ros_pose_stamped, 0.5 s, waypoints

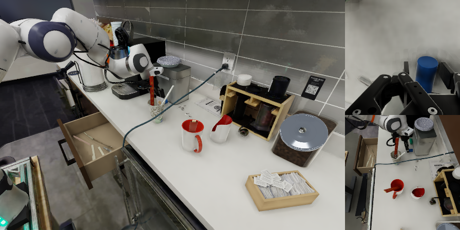R 753 167 221, 23 -27 -94, 0 96 -27, 48. Camera 245 -581 722, 52 65 -55, 78 -62 1
pose: {position: {x: 0.7532, y: 0.1667, z: 0.2209}, orientation: {x: -0.017, y: 0.984, z: -0.138, w: 0.112}}
gripper: {position: 0.0483}

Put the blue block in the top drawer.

pose: {position: {x: 0.7669, y: 0.1712, z: 0.2173}, orientation: {x: -0.020, y: 0.983, z: -0.135, w: 0.125}}
gripper: {position: 0.0002}
